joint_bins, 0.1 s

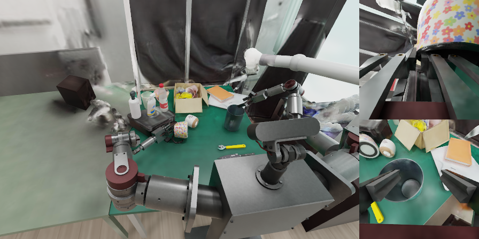R joints 162 -72 -52 -42 13 91 -62, 686 -296 208, 49 51 -71, 72 -69 0, 81. L joints 8 63 89 -52 64 77 -138, 636 205 110, 64 -76 -7, -27 -14 -95, 7. Camera -253 277 1004, 72 -9 -69, -13 -99 -1

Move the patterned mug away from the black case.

128 128 128 128 128 128 128 254 126 127 128 126 128 128 129 0
